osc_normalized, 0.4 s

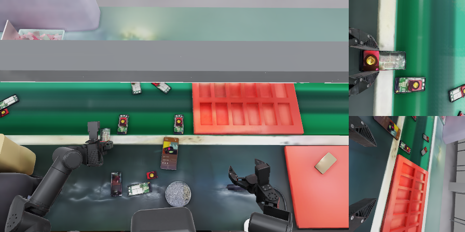R 369 -325 190, 78 23 -59, 27 -96 -2, 108. L 497 300 41, 47 2 -88, 4 -100 0, 50. Camera 67 -26 1334, 41 -1 -91, 0 -100 1

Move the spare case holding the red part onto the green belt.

[0.000, 0.000, 0.000, 0.000, 0.000, 0.000, -1.00, 0.329, -0.003, -0.053, 0.003, -0.012, -0.033, 0.28]
